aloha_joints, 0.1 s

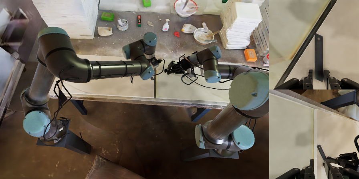R joints 91 -82 132 -141 -45 2, 407 -169 92, 0 71 -70, 0 70 71, 26. L joints 29 -53 84 -121 -90 -94, 456 -38 26, 0 0 -100, -55 84 0, 26. Camera -198 11 1064, 43 2 -90, 6 -100 1
[0.514, -0.928, 1.469, -2.120, -1.571, -1.632, 0.30, 1.591, -1.435, 2.302, -2.454, -0.786, 0.031, 0.29]

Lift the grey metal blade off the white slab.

[0.514, -0.931, 1.470, -2.113, -1.570, -1.634, 0.26, 1.591, -1.435, 2.302, -2.454, -0.786, 0.031, 0.30]
